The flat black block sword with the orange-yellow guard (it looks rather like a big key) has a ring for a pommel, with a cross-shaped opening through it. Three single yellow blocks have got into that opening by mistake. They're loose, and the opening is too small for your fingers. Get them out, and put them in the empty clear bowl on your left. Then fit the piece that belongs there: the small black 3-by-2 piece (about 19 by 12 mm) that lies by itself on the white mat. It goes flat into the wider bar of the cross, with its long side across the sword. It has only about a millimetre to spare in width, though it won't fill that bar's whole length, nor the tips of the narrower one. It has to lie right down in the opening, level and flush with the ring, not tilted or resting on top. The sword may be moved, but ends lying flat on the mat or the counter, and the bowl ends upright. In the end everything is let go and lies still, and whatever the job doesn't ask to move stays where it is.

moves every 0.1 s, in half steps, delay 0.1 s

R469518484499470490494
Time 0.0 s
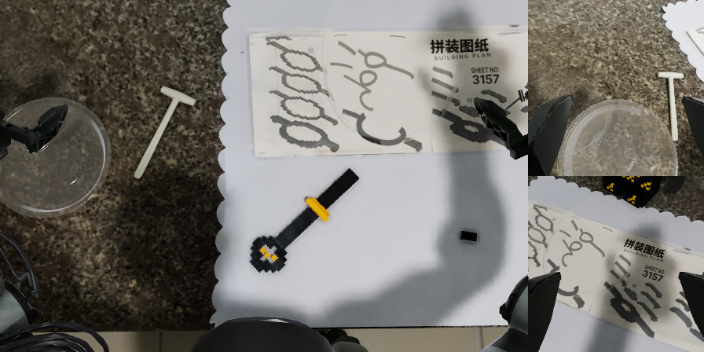C576 R566674319467561572592505538082e569669255 L431677320536561570591493460082e426671255

R438536468498442478494
R413546456496418470489
R405540453498414470492
R405542451498412470489e513500481
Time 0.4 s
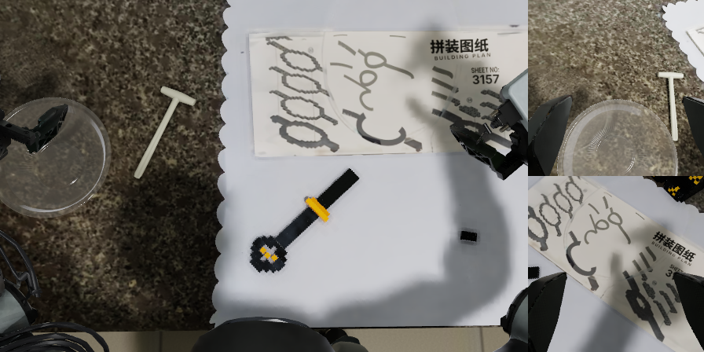C576 R556681314454568557576497565072e570672252 L431677320536561570591493460082e426671255

R407546449498412470492
R407548449496412470489
R409550452496412472493
R409550448494412472489
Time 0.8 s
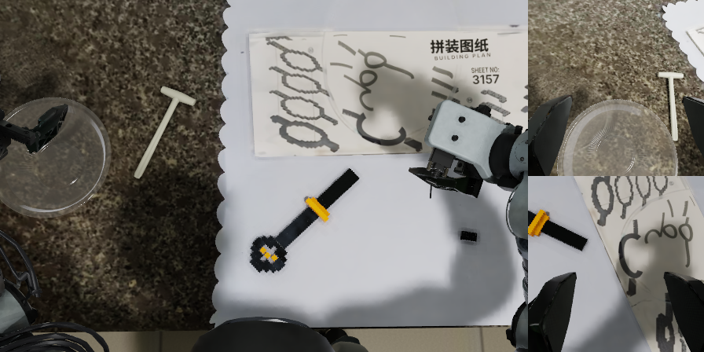C576 R541690305445578530533487594059e571672251 L431677320536561570591493460082e426671255

R413552448494414472492
R416554446494414470489
R415556448494414470493
R416556446492414469489
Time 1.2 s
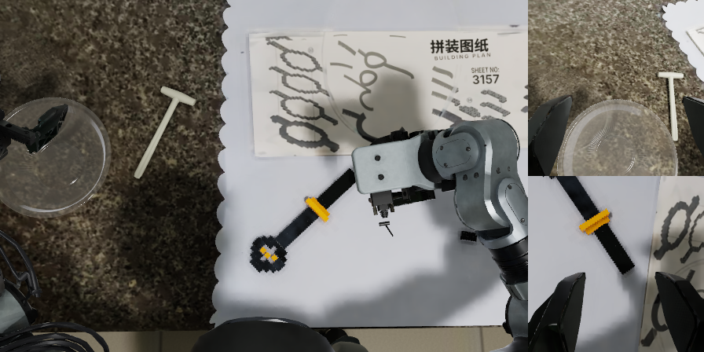C576 R526698296453588501480488597046e568668256 L431677320536561570591493460082e426671255

R420556446492416469492
R431560451492436475493
R437560457493452481500
R465538480497476490500e469498520
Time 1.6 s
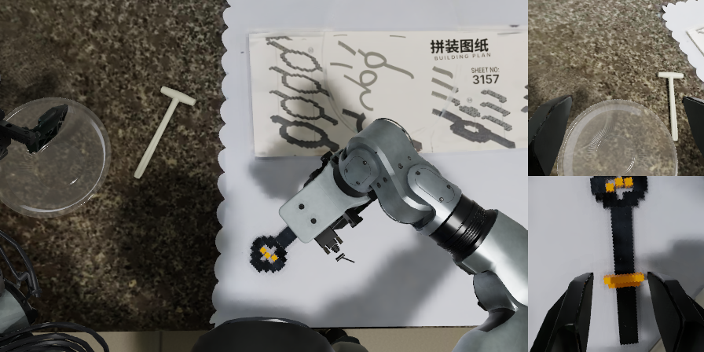C576 R511709285475594478434500575035e559666264 L431677320536561570591493460082e426671255

R486514497502490496500e487488511
hold
R494498500
R494494502
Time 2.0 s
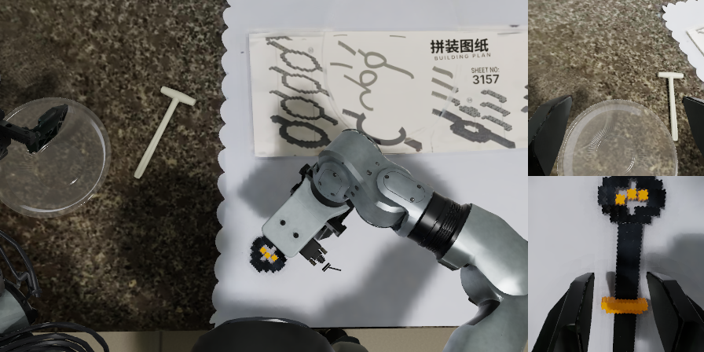C576 R510712284479595478431502572035e556666266 L431677320536561570591493460082e426671255

R494492502
R494492504
R496494504
R498496504
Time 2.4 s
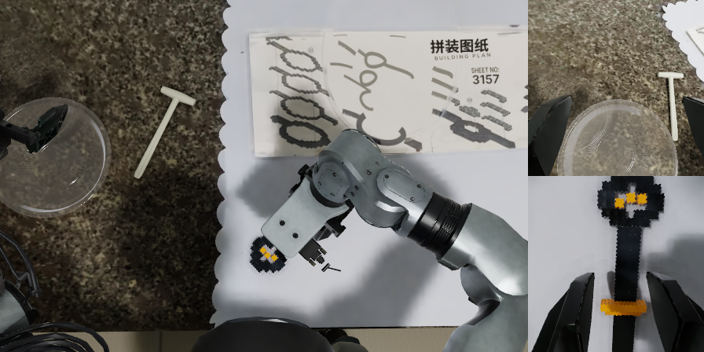C576 R509712284478595478431501572035e556666266 L431677320536561570591493460082e426671255

hold
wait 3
R501514508500502500500
R503528514500506500500
R503538512
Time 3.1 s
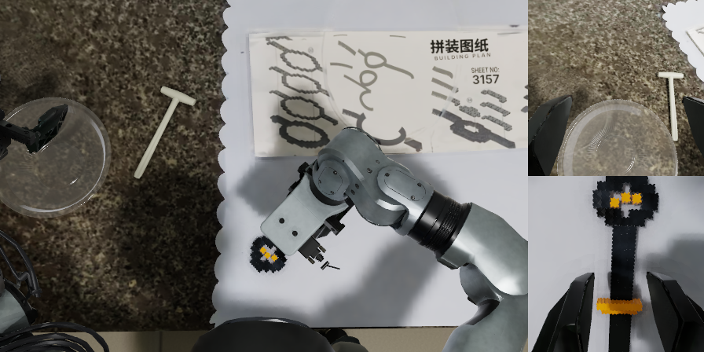C576 R508712285477595478431500573035e556666266 L431677320536561570591493460082e426671255

R508542507e496496502
R506528502e498490504
R506516496
R502508494
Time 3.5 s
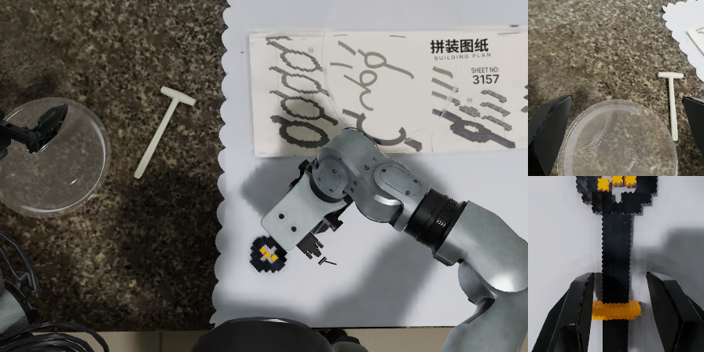C576 R509717287477595479433500574035e555666267 L431677320536561570591493460082e426671255

R504504498
R504504498
R504504498
hold
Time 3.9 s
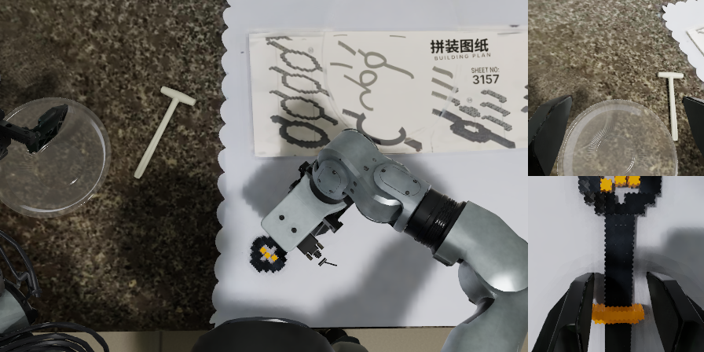C576 R509717287477595479433500574035e555666267 L431677320536561570591493460082e426671255

hold
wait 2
R500500500500500500494
R500500500500500500494
R500500500500500500488
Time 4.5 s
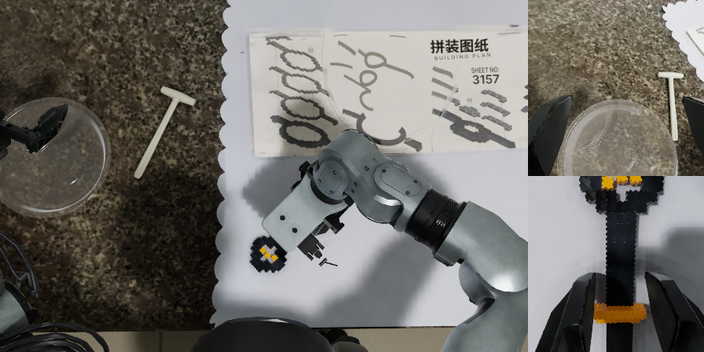C576 R509717287477595479433500574032e556666267 L431677320536561570591493459082e426671255

R500500500500500500488
R500500500500500500488
R500500500500500500489
R500500500500500500490
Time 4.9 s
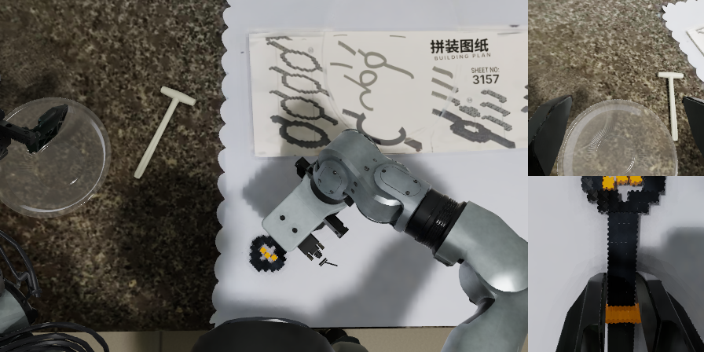C576 R509717287477595479433500574019e556666267 L431677320536561570591493459082e426671255

R500500500500500500494
R500500500500500500494
R500494500500500500494 L523512486497526516494
R500488500500500500504 L546524473494554534494
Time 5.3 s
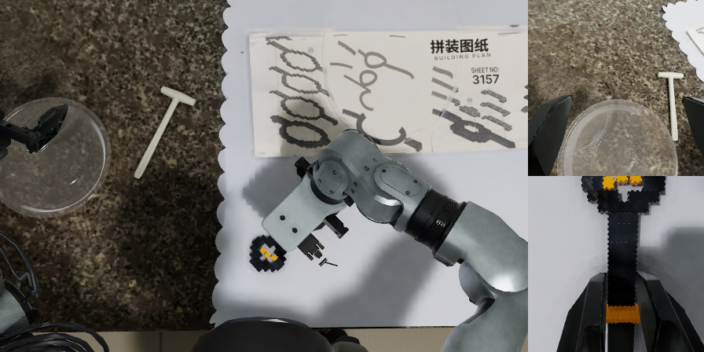C576 R509717287477595479433500574018e556666267 L431677319537562569590494457079e425670254

R498476500 L565534462493574546490
R498466502 L571534461493580548493
R494470524500528500500e495464508 L571536459491580547490
R491478543500556500500e487466509 L567536459491580547493e494470494
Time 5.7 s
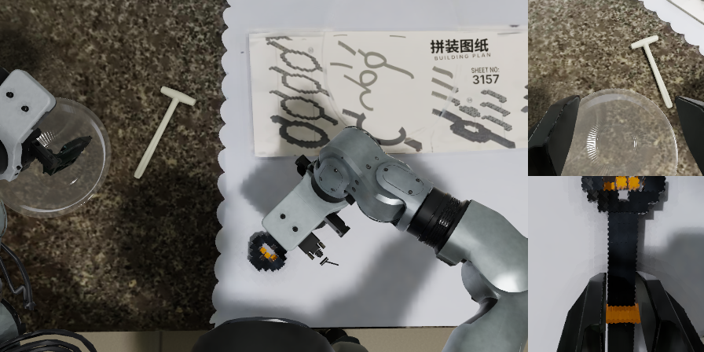C576 R509713288476595480435500576018e555664267 L443683313545576547561512422067e424668252

R493510550498560500500 L565536458491578547490e498468500
R497538544496552500500 L565538456489578545493
R498536528498528500500 L567544457487580545490
R501524516500514498500 L559542458491578547493
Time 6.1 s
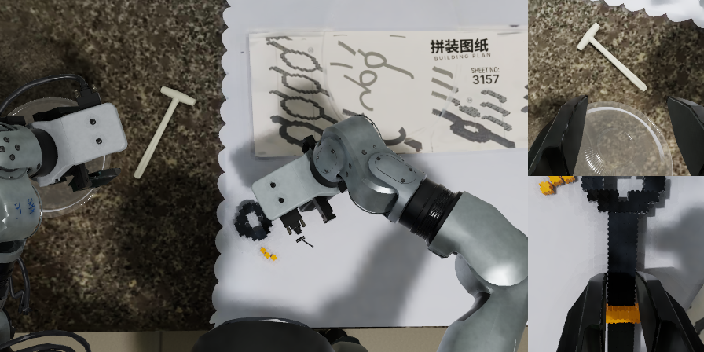C576 R507716295471595486460501592018e553663268 L455688305539589522514518403055e424664253

R502510506 L557540462493576550490
R500506504 L555538462493576550493
R502502504 L534528474494550534500
R502502504 L511522483493524518500
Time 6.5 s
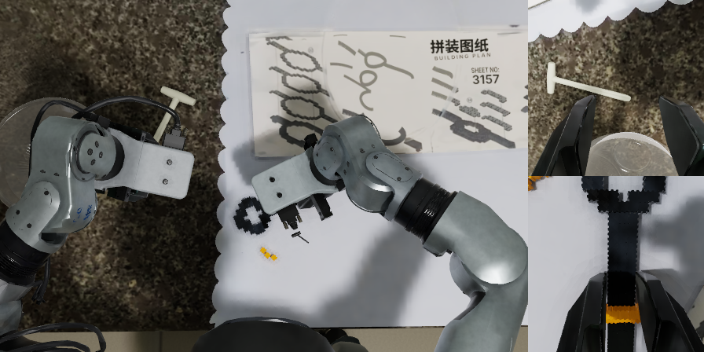C576 R507717295471595487462501592018e552664269 L465693299519598507466513407045e427661258

L500510494496504504500
hold
L504496502
L504494504
